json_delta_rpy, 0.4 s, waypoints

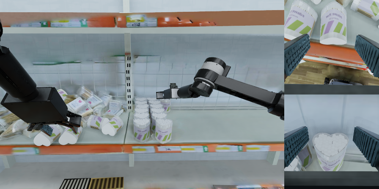R 792 -136 91, 93 11 -36, 11 -99 0, 70. L 491 262 64, 58 10 -81, 16 -99 0, 71. Base. Camera 93 0 318, 95 -1 -30, -1 -100 0

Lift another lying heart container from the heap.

{"right": {"position": {"x": -69.5, "y": -82.2, "z": 17.2}, "rotation": {"roll": 22.3, "pitch": 14.3, "yaw": -2.4}, "grip": 0.86}, "left": {"position": {"x": 0.1, "y": 0.0, "z": 0.1}, "grip": 0.87}}
